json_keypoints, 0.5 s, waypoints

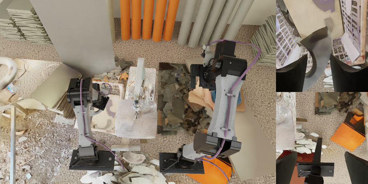R 274 -271 814, 43 2 -90, 0 -100 -2, 87. L 374 275 348, 35 -6 -94, -33 -94 -6, 41. Camera -123 7 1436, 50 0 -86, 3 -100 1
{"right": {"points": [222.1, -273.9, 922.3, 273.9, -217.8, 815.4, 274.3, -324.8, 813.0]}, "left": {"points": [332.6, 282.4, 460.6, 363.9, 246.2, 346.4, 384.3, 303.5, 350.1]}}

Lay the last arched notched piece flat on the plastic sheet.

{"right": {"points": [222.0, -273.7, 922.5, 274.0, -217.7, 815.6, 274.4, -324.6, 813.2]}, "left": {"points": [422.4, 300.8, 278.6, 486.4, 314.7, 177.6, 481.6, 334.0, 179.2]}}
